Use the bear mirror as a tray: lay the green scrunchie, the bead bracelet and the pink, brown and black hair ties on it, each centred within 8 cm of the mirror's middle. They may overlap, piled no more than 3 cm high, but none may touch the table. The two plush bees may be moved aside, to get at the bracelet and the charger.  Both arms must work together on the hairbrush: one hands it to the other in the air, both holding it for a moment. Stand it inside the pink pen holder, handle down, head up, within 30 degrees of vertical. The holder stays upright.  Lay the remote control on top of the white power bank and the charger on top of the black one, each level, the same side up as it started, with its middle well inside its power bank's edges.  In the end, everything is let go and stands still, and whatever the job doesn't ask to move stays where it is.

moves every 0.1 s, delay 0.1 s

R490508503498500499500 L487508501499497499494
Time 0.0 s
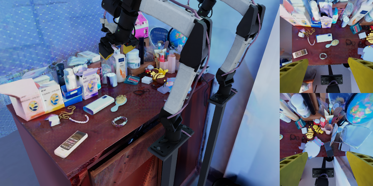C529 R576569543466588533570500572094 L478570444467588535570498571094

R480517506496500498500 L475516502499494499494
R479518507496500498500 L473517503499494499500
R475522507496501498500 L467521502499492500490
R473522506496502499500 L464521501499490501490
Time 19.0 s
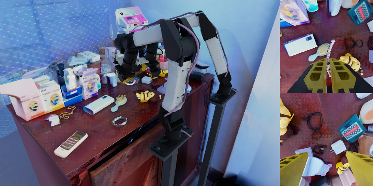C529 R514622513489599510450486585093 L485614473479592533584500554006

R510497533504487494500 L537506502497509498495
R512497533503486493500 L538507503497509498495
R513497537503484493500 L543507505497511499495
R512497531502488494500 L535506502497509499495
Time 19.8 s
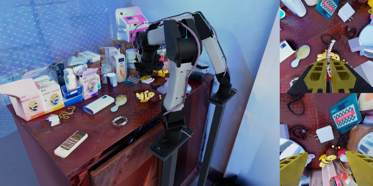C529 R519623534495599514430486570093 L509615482489592537596499529006

R516497525501489493500 L528512509497507500495
R515497520500489494500 L528514512497508500495
R515497521500489494500 L533514516497509500495
R513497517500492495500 L527509514499507500495
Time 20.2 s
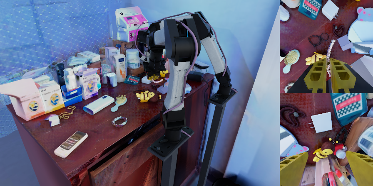C529 R523623541498599515424488563093 L519617486493593537598499519006

R512497514500494495500 L526506516501506501495
R510497510499495495500 L529506516501507501495
R509497508499495496500 L535509518500508501495
R509497507499497496500 L528509514500506501495
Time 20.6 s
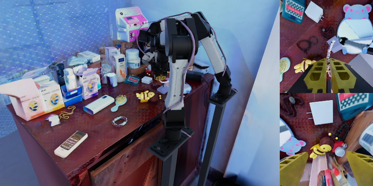C529 R525623546500599516419490557093 L531620491498593536600499506006

R509498503498498497500 L525512514500504501495
R508500498496499497500 L525515514500502501495
R507502495495499497500 L530519518500503501495
R507502495495500498500 L525516514
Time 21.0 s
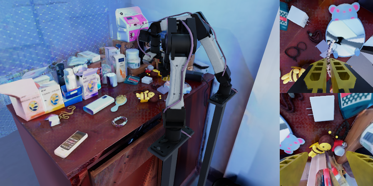C529 R526623547500599516417491555093 L541624496502593536600499498006

R507501495495500498500 L522518514
R507501496496501498500 L518519515501497501495
R507501497496501498500 L517521516501497501495
R507501497496501497500 L512517511501497501495
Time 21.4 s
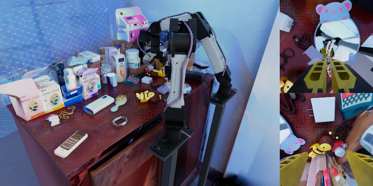C529 R526623547500599515417492555093 L550630500503593536600499494006

R507501497496501497500 L506515507501497502495
R507501497496501497500 L501514505502496502495
R507499497497501498500 L501518503501497503495
R506498497497501498500 L500518500499497503495
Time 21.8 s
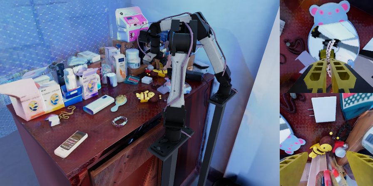C529 R526624547501599514417493555093 L553633503503593538600499495006

R505498498 L498520496498497503495
R504498498 L495519493498497503495
R503498498 L494519492498497503495
R503498499 L494520491498497503495
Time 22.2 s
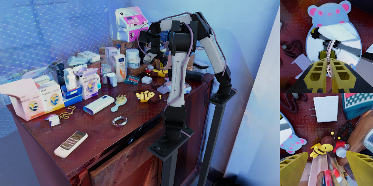C529 R527624547502599514417494555093 L554636504502592539600500496006

R503498499 L497517492497498502495
R503498499 L500515492497499500495
R503498499 L501512492497499500495
R503498499 L500511492497499500495
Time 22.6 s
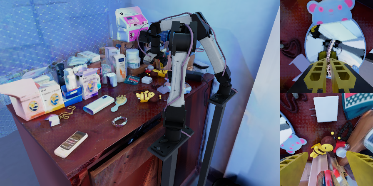C529 R527624547502599514417494555093 L553638504501592539600500496006

R502498499 L500511491496499500495
R501499499 L500512491496499500495
L500512491496499500495
L499511491496499500495
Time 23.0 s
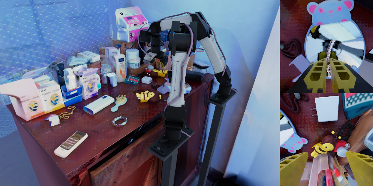C529 R527623546502599512417495555093 L554638505501592540600500496006

L499511491496499500495
L499511491496499500495
L499511491496499501495
L499511491496499501495
L499510491496499501495
L499509491497499500495
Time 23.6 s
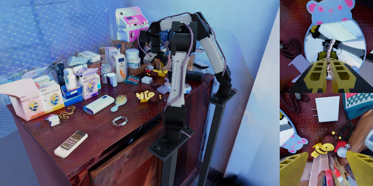C529 R527623546503599512417496555093 L554638504501592539600500497006

L499509491497500500495
L500509491497500500495
L499507493
L499506494
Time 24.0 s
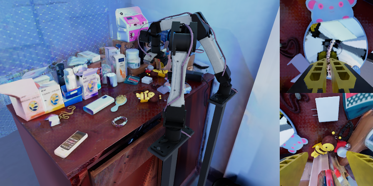C529 R527623546503599512417496555093 L553639504501592538600500497006

L500506494
L499506494
L499506494
L499506494
L500506494
L500506494
L500506495
L500505495
L500505495
L500505495
L500505495
L500505495
L500504496
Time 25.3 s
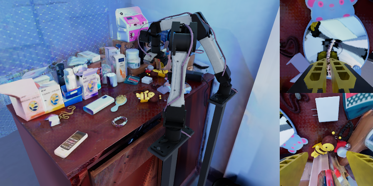C529 R527623546503599512417496555093 L553640503501593538600500497006

L500503497
L500503497
L500503497
L500502498
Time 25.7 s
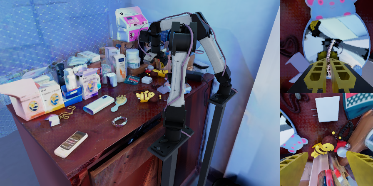C529 R527623546503599512417496555093 L553640503501593538600500497006

hold
L500501499
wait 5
R497513503 L500501499499500500519
R494526506 L500501499499500500519
R494538506 L498487496499500500515
R496544505 L496472492
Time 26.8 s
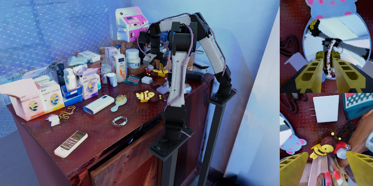C529 R527627547503599512417496555093 L553640503500593537600501497024

R498533504 L496471492
R503518502 L487462490500495499500
R509506499502500503500 L480455492502490498500
R517501496 L472450490502486497500
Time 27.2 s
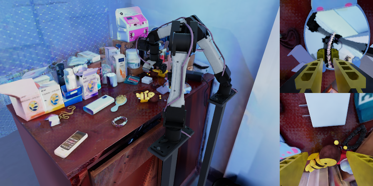C529 R527637546505599510417499556093 L552637498500595531600501498024

R512492499502500504500 L476459494503488498500
R510484500503500506500 L473464492502487498500
R511483499503500506500 L469469488501486498500
R518486495502499504500 L461467485500484498500
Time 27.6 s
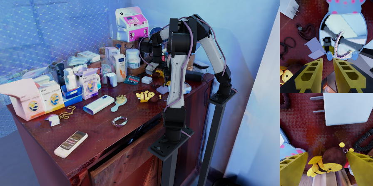C529 R532639545506599510417499556093 L545629494499596529600498510024

R518485494502499504500 L456467486501483498500
R516484495502499504500 L457470486502483498500
R515483496502499504500 L456474486501484498500
R510486498502499503500 L469478491502488499500
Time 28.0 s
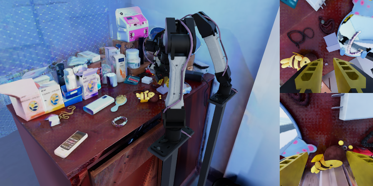C529 R538636542505599510417499556093 L532625489495597525596498527024

R502478500502501504500 L469479489502489499506
R494470502502503504500 L468478487502488498506
R490460502502504504500 L460477484502485498500
R491464502502504504500 L468478488503488500500
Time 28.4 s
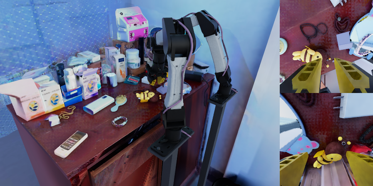C529 R538631542503599511418496557093 L522623484495598520592496540029

R496475497501508503500 L470479487503489500500
R500487492499512502500 L469480484503488500500
R497488491500515504500 L462480479502485499500
R495488494501512505500 L470481484503489500500
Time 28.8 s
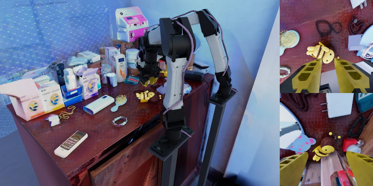C529 R536625543502599512423493564093 L512622479494598517585496552029

R493489494501513506494 L473483482502490500506
R492490494501514507494 L473485480502489500506
R489489494501516508500 L466486475501486500500
R487490493501517510500 L463488470501485501500
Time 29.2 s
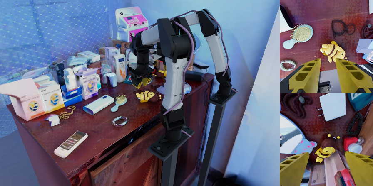C529 R535625541501599512432492573088 L503621472495599514577495564035

R486490494502518511500 L466491468500485500500
R486490494502519511500 L468493467500486500500
R487491494502519511495 L471496464499486500500
R488492493501519511495 L474499462498486499500
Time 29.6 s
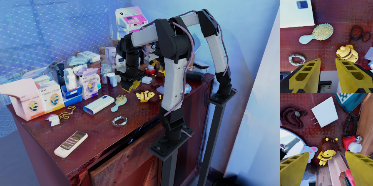C529 R531625540498599512446488583087 L491622463494599510563496578035

R489492493501519511500 L475499462498486499500
R489491493501519511500 L476500461498486500500
R488491493501519512500 L478502460498486499500
R488491493500519512500 L480504459498487499500
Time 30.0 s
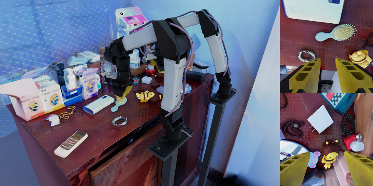C529 R529626538495599513462486592083 L482624451495600506548497588035

R488491493500519512494 L481505458498487499500
R487490493500519512494 L483507458498487499500
R487490493500519512500 L485508459497487499500
R486490491499521513500 L487508459497487499500
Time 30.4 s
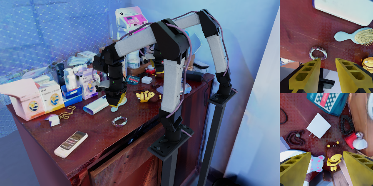C529 R527626536491599513480485597078 L476627438498600503532498595035

R485490491499523514500 L488509460497487499500
R488490493499518512500 L491506471498492500500
R487489493499519513494 L493503479499495500500
R486489492498521514494 L494501483499497501500
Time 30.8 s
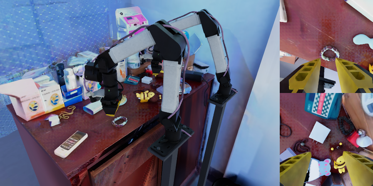C529 R524627533487598513500486599076 L474630427502600501518499598035

R484489490497524515494 L495500487499497501500
R482488489497526516500 L496500491
R482488490496527516495 L498499495
R483488490496527517500 L497498495
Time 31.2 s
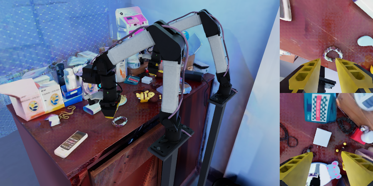C529 R521627530483598513522491597069 L473631425503600500516499599035

R484487492496525516500 L498498495
R485487492496522515500 L497498495
R486486495498517513500 L497498495
R488486496499514512500 L497498495
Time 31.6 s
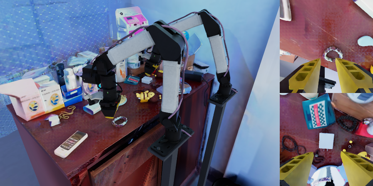C529 R518627527478597513544498590066 L473631425503600500516499599035

R491489500501509509500 L498498495
R494492502502506507500 L498498495
R495495504503504505500 L498498496
R497497505504502503500 L498498496
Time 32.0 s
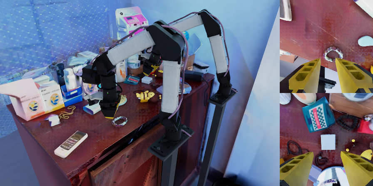C529 R517627526476596514552501585066 L473631425503600500515499599035

R497497504504502503500 L498498496
R497497504504501503500 L498498496
R497497504504501503500 L498498496
R497497504504501503500 L498498496
R497497504504501503500 L498497497
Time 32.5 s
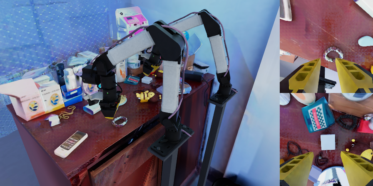C529 R517627526476596514553501585066 L473631424503600500515499599035

R496497504504501503500 L498497498
R496497504504501503500 L499497499
R496497503504501503500 L499497499
R496497503503501503500 L499497499
R496497503503500503500 L499497499
R496497503503500503500 L499497499
R496497503503500503500 L499497500
R496497503503500503500 L499497500
R496497503503500503500 L499498500
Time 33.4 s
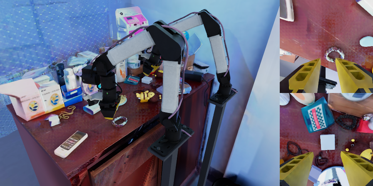C529 R517627526476596514553501585066 L472631424502600500516500599035

R497497503503500503500 L499498500
R498497502503500503500 L499498501
R499496501502500502500 L500498501
R498495501 L500498501
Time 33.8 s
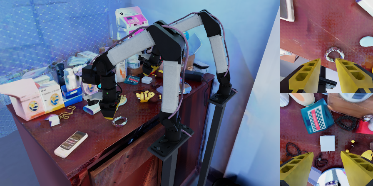C529 R517628527475596516554500584066 L472631423502600500516500599035

R498493501 L499498500
R498493501 L499498501
R498494501 L499498501
R494503504 L503509499
R490513507 L506520497
R489520508502499502500 L508525497
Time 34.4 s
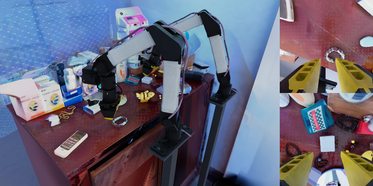C529 R516628527474595516554500584066 L473632423502600500516500599035

R490528508 L506523497
R494529506 L500517500501500504500
R496527505 L498514501501500504500
R497522504 L497512501501500504500
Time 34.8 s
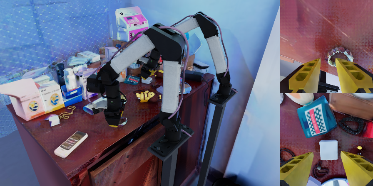C529 R514635528474595516553500585066 L477640422503600499516500599035

R497519503 L498511501501500503500
R498513504 L499511501
R498508503 L500511500
R499506503 L499509501
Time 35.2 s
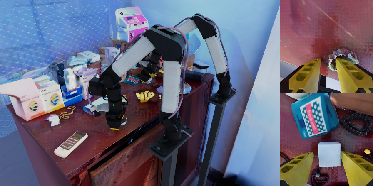C529 R513640528473595517553500585066 L478643421502600499516500599035

R500505503 L499508501
R501505503 L499508501
R501506502 L499508501
R501506502500499499492 L499508501500500500492
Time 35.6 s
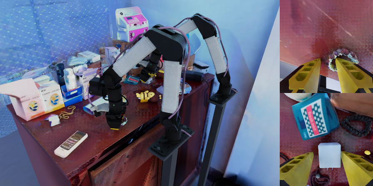C529 R513640528472594517553501585066 L478643421501600500516500599035

R501506502500499499492 L499508501500500500492
R502506502500499499483 L500508501500500500483
R502506502500499499483 L501508500500500499483
R502506502500499499483 L501508500500500499486
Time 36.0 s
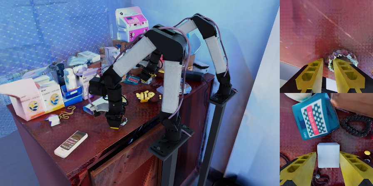C529 R513640528472594517552500585049 L477643421499600500516500599019

R502506502500499499483 L502508500500500498489
R502506502500499498492 L503508500500500498490
R502506502500499499492 L503508500500500498494
R502506502500499499492 L503508500500500498495
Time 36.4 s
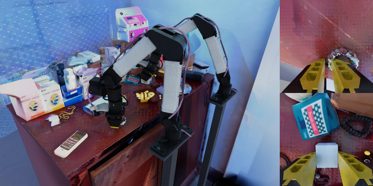C529 R513640528472594517552500585046 L477643421499600500516500599014

R500493502 L497496502500500499495
R498480502500500500490 L491483504
R497464502501500501490 L486467506501500501490
R494450502501500503490 L481453507
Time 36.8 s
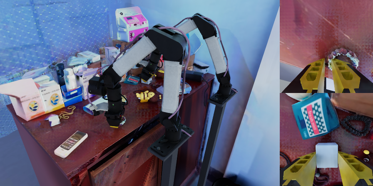C529 R513639528473595516552500585046 L475641422498600500516500599014

R496448502502500504490 L487455505501500501490
R499449501502500504490 L495460503
R502466501 L505476500
R504482501500500500490 L508488499499500496490
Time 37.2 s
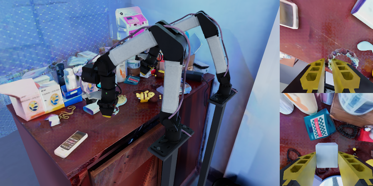C529 R511628529471594517552500585046 L469630424495600501516499599014

R504493501 L508495499499500496490
R503496501500500499490 L506497499500500497490
R502498501500500499490 L505499500500500497490
R502500501 L504500500
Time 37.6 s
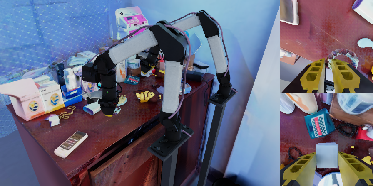C529 R512627528472595517552500585046 L471629423498600500516500599014

R502499501 L504500500
L504500500
R501499501 L504500500
R501499502 L504500500
R501499502 L504500500
R501499502 L503500501
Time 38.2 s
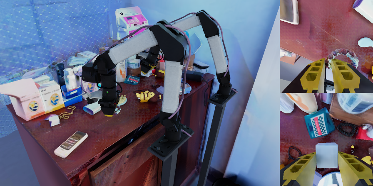C529 R513627528472595517552500585046 L471629423498600500516500599014

R501499502
R501499502
hold
hold
hold
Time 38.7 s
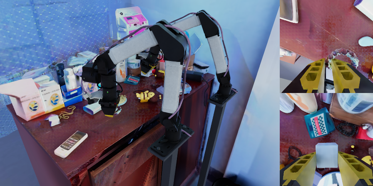C529 R513627528473595517552500585046 L472629423499600500516500599014

hold
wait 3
R509489493500496500490 L505488511
R519480486500491500490 L510477521500501500490
R533475486500488500490 L512473533
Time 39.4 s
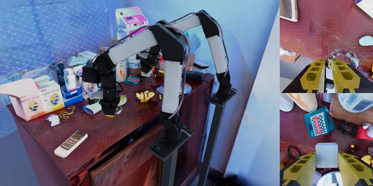C529 R514627528474595516551499586046 L473629424501600499516501599014

R542472489499486500490 L513475539
R544474492499484499490 L514479539500498501490
R532485495498488499490 L511486526500497501490
R535493498498488498490 L511488527500496501490
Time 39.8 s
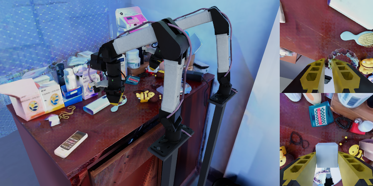C529 R524618526472595514540498592046 L477622437500600500521500598014

R539498499497487497490 L514491530500496500490
R547497502497486497490 L516490537500497500490
R535494501498489499490 L512493529
R534494497498487500490 L513493527500496500490
